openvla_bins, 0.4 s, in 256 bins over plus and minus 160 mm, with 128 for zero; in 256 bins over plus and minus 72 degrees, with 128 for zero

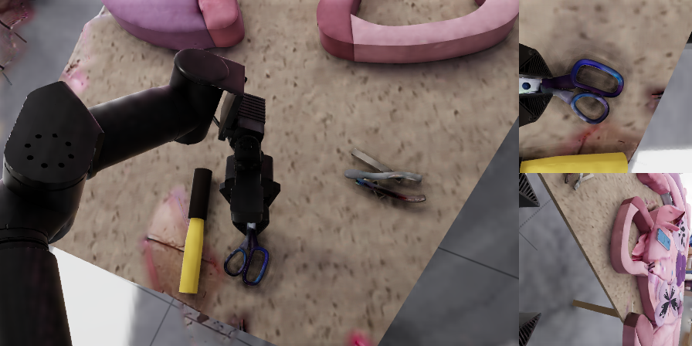R 559 73 437, -11 -50 86, 94 -34 -8, 103. L -15 99 870, 1 70 72, -100 0 2, 17. Camera 858, -21 -34 -92

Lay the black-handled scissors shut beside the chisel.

128 128 128 128 128 128 255 128 129 132 127 128 128 71
